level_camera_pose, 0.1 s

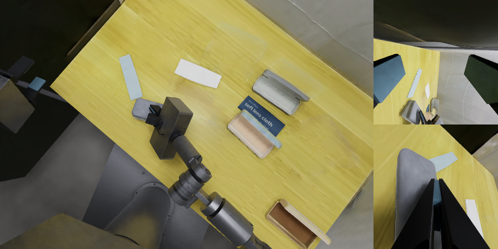R -96 747 110, -46 65 60, 37 -48 80, 0. L -408 638 190, 37 36 86, 18 -93 32, 82. Camera 812, 0 100 8, 100 0 0
R476687278454565560537452580000 L398660298537536586518407532082

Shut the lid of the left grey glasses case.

R476687277454565560537452580000 L398660298537536586518407531082
